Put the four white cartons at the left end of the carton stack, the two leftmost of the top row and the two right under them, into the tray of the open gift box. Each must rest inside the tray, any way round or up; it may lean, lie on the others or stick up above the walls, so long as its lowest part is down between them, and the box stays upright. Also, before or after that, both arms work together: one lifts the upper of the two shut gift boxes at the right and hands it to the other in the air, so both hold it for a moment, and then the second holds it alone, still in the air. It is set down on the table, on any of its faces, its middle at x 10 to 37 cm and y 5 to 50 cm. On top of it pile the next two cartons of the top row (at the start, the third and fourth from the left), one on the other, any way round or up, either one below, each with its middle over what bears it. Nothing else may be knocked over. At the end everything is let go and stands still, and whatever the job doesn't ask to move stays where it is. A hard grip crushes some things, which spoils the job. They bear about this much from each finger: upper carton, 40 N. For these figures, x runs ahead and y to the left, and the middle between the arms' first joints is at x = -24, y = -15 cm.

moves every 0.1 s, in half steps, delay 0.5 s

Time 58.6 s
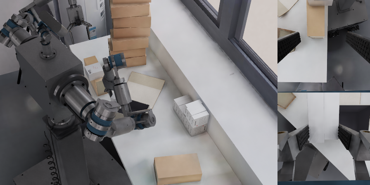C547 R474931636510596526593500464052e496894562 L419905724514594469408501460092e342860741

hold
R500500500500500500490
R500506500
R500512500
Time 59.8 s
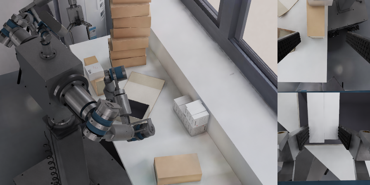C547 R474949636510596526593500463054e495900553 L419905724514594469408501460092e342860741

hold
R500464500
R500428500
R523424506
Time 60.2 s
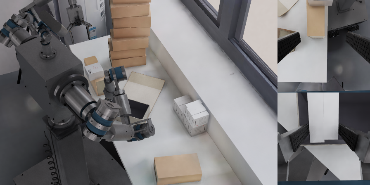C547 R474949636510596526593500463063e495899554 L419905724514594469408501460092e342860741

R541434511
R556442516500500500514
R563446516500500500514
R537468509500500500509
R511490502
hold
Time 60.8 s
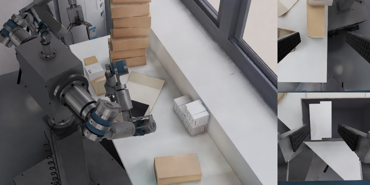C547 R478936636510596525593500463063e498895559 L419905724514594469408501460092e342860741

hold
hold
R507498507502504499500e498500501
R534494526504512502500e499496506
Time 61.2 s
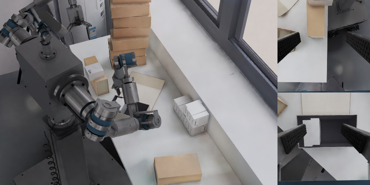C547 R486928639510596526593500463075e503890562 L419905724514594469408501460092e342860741

R568490546506524506500e499492510
R601488558507536507500e498488516
R627494558506544506500e496484519
R645506546504548507500e495482522
R652522527501546509500e497480521
R648540506497544509500e498478523
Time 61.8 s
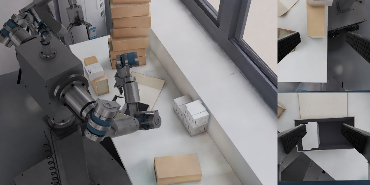C547 R494928643511596526589502454075e503889563 L419905724514594469408501460092e342860741

R632556485491542508500e498476523
R607570470487536509500e498476523
R579576460485526510500e499478520
R551576457485518510500e498480516
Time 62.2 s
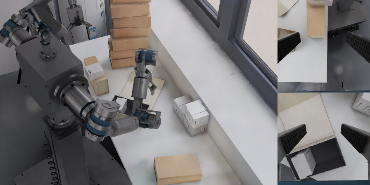C547 R524930652514596524568508427075e502886567 L419905724514594469408501460092e342860741

R530566461487514509500e499484513
R515550471490508507500e499488510
R505530482493504504500e499494506
R501510494e499498503
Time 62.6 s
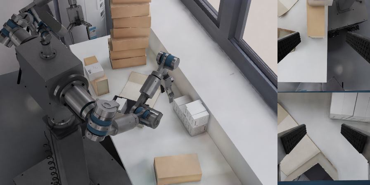C547 R548946645512599510545503411075e502881571 L419905724514594469408501460092e342860741

hold
hold
hold
hold
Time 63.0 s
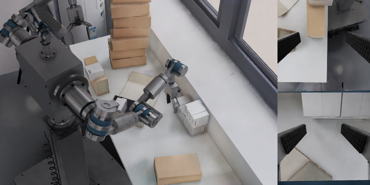C547 R551955639508600503540499409075e501878573 L419905724514594469408501460092e342860741

R503500505
R505500508
R508498512502498499500
R508498512
R511500510
R513500506
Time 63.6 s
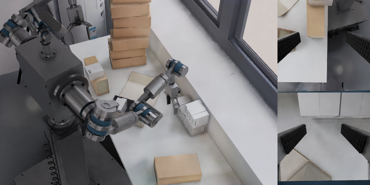C547 R551955639508600503540499409075e502877573 L419905724514594469408501460092e342860741

R509498503
R508498504
R509500506
R509500503
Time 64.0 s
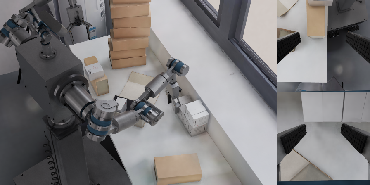C547 R553955641509600503541499409075e503875574 L419905724514594469408501460092e342860741

R506498501500500500469
R501500502500500500469
R501500502500500500478
R501500502500500500494
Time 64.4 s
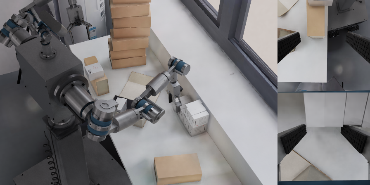C547 R554955643509600503541499409075e504873575 L419905724514594469408501460092e342860741

R501498502500498500494
R500500500500500500494
hold
R491484494
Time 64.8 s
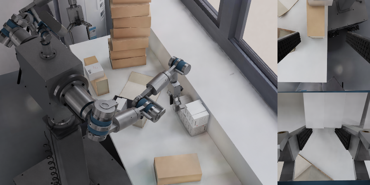C547 R554955643508600503541500409052e505872576 L419905724514594469408501460092e342860741

R480468492
R487480494
R495496496
hold
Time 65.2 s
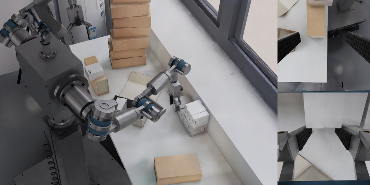C547 R554955643508600503541500409052e505872576 L419905724514594469408501460092e342860741

hold
hold
hold
R481464496
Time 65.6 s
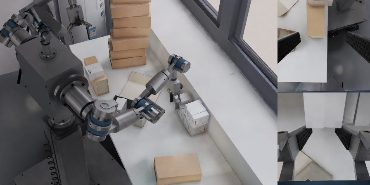C547 R554950642509600504541500409052e504873575 L419905724514594469408501460092e342860741

R458428491
R450418490
R450418490500502500490
R438432490500516500490
R428448492500528500504
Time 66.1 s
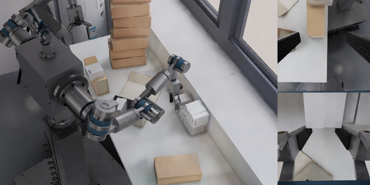C547 R552948641508600503541499409052e503874576 L419905724514594469408501460092e342860741

R422454494500532500500
R422452494500532500500
R453472495500518500490e491502504
R487494499e508502495
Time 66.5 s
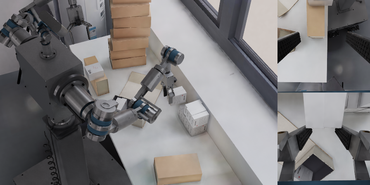C547 R541930640509600503535500406052e498875577 L419905724514594469408501460092e342860741

R502500499500498500504
hold
hold
R500502500500502500490
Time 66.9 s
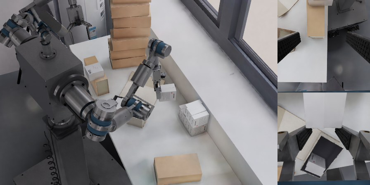C547 R525922639509600502517500401052e491876580 L419905724514594469408501460092e342860741

hold
R497500502500500500504e500500500
R491498504502504499500e502502499
R481498508503508501500e501504497
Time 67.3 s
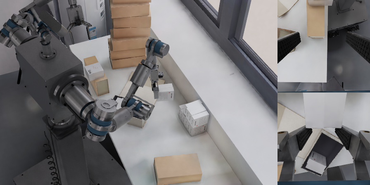C547 R526923639509600501517500401052e492876580 L419905724514594469408501460092e342860741

R473500510503512501500e501506497
R464500511504516499490e499508496
R456502512504518499504e501510494
R449506510503518501500e501508494
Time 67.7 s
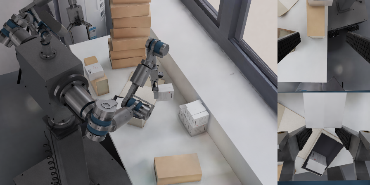C547 R525922639509600502515500401052e492876580 L419905724514594469408501460092e342860741

R444508506503518501500e501510494
R441510501501520502490e503510493
R437516496498520501490e503510493
R437518491498520501504e503510493
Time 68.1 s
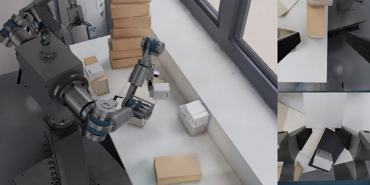C547 R518922642510599504503503400052e492878579 L419905724514594469408501460092e342860741

R438518486498518501500e502512492
R445520481497516499500e503510491
R450520478496514501500e504508492
R456520476496512501500e503508493
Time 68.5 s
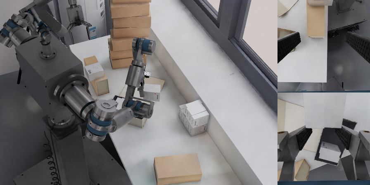C547 R505924642509600503487504401052e492879578 L419905724514594469408501460092e342860741

R465516480496512501490e501506494
R476512485496508501490e502504496
R486508490498504501504e501502497
R495504496e501502497
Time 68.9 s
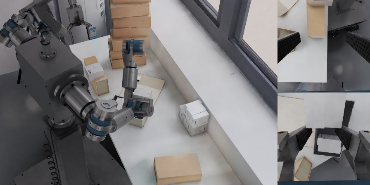C547 R493928639509600500474502404052e493881576 L419905724514594469408501460092e342860741

hold
hold
hold
hold
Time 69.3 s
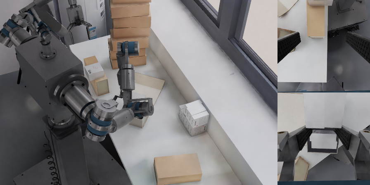C547 R488931635509600497468500405052e493882576 L419905724514594469408501460092e342860741

R501540502e497516488
R503614505e489546462
R502632499500502500490e488552456
R500570493e494526476
R499514496500500500504
hold
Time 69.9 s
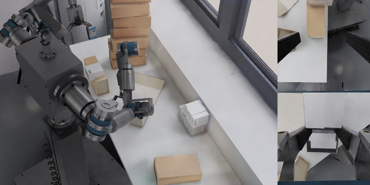C547 R488933636509600497468500405052e493884574 L419905724514594469408501460092e342860741

hold
R500500500500500500490
R500508500
R500514500500500500504
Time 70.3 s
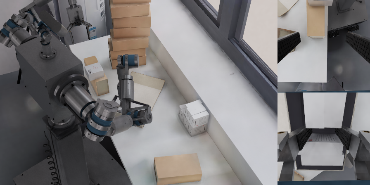C547 R487951635508600496467499406052e492891568 L419905724514594469408501460092e342860741

R500514500
R503514501
R502508499499502498514
R500502500499502498514
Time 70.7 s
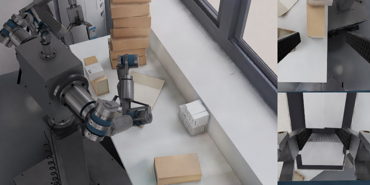C547 R487951635508600497467500406052e492891568 L419905724514594469408501460092e342860741

R500500500500500500511
hold
hold
hold
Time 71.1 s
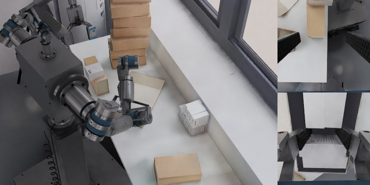C547 R488953635509600497467500406054e492891567 L419905724514594469408501460092e342860741

hold
R500458500
R498414501
R502396503
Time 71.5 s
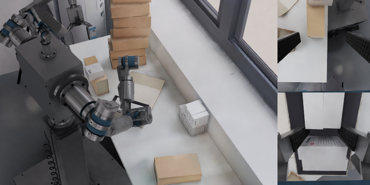C547 R489953635510599497466500406063e492891568 L419905724514594469408501460092e342860741

R499396503
R499398503500500500530
R501398502500500500530
R501440502500500500520
R501482502500498500506
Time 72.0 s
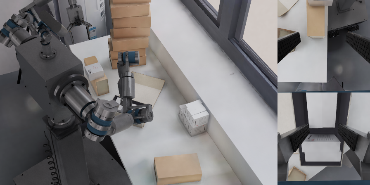C547 R489940634509599496466499406063e493886572 L419905724514594469408501460092e342860741

hold
hold
hold
hold
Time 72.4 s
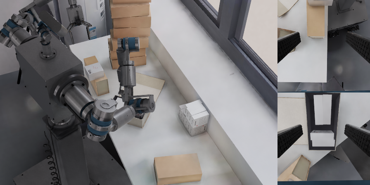C547 R489921635510599497466500406091e495878578 L419905724514594469408501460092e342860741

hold
hold
hold
hold
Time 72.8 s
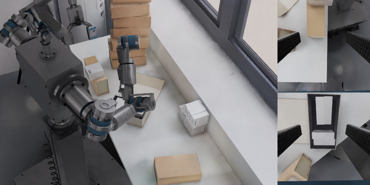C547 R489921635509600496466500406091e496877579 L419905724514594469408501460092e342860741

hold
hold
hold
hold
